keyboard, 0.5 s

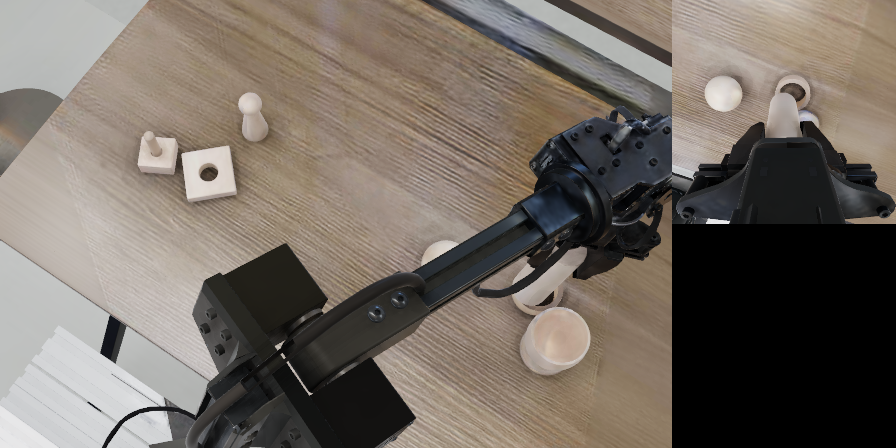R 168 644 201, -11 99 -8, 97 10 -21, 29. Camera 748, 0 95 33, 100 0 0

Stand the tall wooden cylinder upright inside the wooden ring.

> d8 f18 w1 k1 j1 x29
